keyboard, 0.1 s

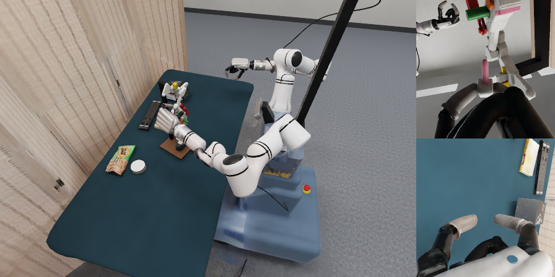R 128 815 1162, -54 82 -18, -84 -53 11, 24, tips 14 95 118, 4 119 150, -8 77 94, -25 82 78, -43 76 77. L -144 677 749, 32 -9 94, -93 -22 29, 17, tips 17 96 113, 44 112 140, 34 76 79, 51 74 70, 61 81 51. Camera 1053, 0 76 64, 100 0 0

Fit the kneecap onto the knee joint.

R> z7 L> a6 w7 i2 q2 l3 x17
